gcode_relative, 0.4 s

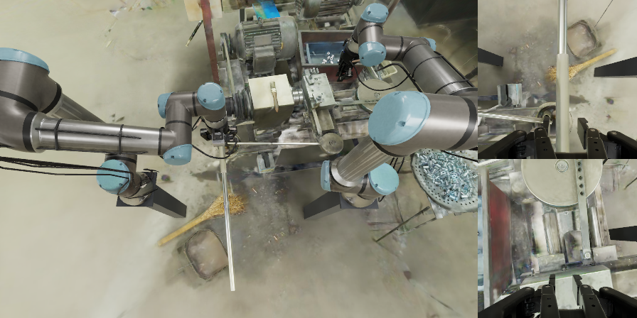R 482 -419 970, 0 0 -100, -100 1 0, 26. L 163 105 976, 0 1 -100, -10 100 1, 41. Camera -237 12 1846, 34 2 -94, 1 -100 -2

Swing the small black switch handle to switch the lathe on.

T1 G91 G1 X-3.6 Y-108.9 Z-21.5 A0.0 B0.0 C-6.3 S25.9
T2 G91 G1 X0.0 Y0.0 Z0.0 A0.0 B0.0 C0.0 S40.4
